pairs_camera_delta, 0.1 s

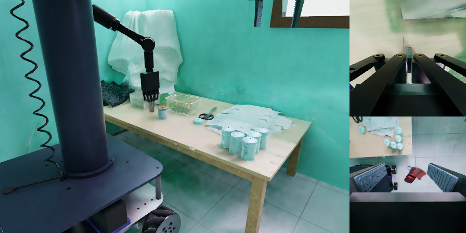R 252 -225 600, 1 92 40, 73 26 -63, 84. L -126 -41 1307, 2 92 39, 72 -28 63, 0. Camera 452, 0 -93 -36

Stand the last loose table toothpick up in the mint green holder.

R: position x=+0 y=+0 z=+0 rotation rx=+0.1 ry=+0.0 rz=+0.0 | L: position x=-4 y=-3 z=-4 rotation rx=-0.2 ry=-0.1 rz=+0.3
